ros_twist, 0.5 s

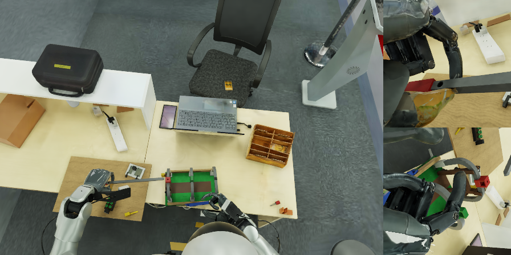R 276 -9 233, -11 99 -1, 99 11 7, 35, tips 26 107 127, 18 148 136, 2 107 74, -19 110 78, -39 109 74. L 360 394 192, 5 -9 -99, -99 -10 -4, 10, tips 56 -119 110, 55 -137 127, 28 -105 68, 7 -114 72, -12 -119 68. Camera 74 43 1320, 46 1 -89, 5 -100 1

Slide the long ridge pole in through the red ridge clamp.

right_twist: {linear: {x: 0.000, y: 0.000, z: 0.000}, angular: {x: 0.00, y: 0.00, z: 0.00}}
right_gripper: {position: 0.040}
right_thumb: {thumb_x: 0.000, thumb_y: 0.000, thumb_z: 0.000}
right_index: {index_x: 0.000, index_y: 0.000, index_z: 0.000}
right_middle: {middle_x: 0.000, middle_y: 0.000, middle_z: 0.000}
right_ring: {ring_x: 0.000, ring_y: 0.000, ring_z: 0.000}
right_little: {little_x: 0.000, little_y: 0.000, little_z: 0.000}
left_twist: {linear: {x: 0.008, y: 0.006, z: -0.035}, angular: {x: 0.07, y: 0.05, z: 0.00}}
left_gripper: {position: 0.000}
left_thumb: {thumb_x: 0.000, thumb_y: 0.000, thumb_z: 0.000}
left_index: {index_x: 0.000, index_y: 0.000, index_z: 0.000}
left_middle: {middle_x: 0.000, middle_y: 0.000, middle_z: 0.000}
left_ring: {ring_x: 0.000, ring_y: 0.000, ring_z: 0.000}
left_little: {little_x: 0.000, little_y: 0.000, little_z: 0.000}
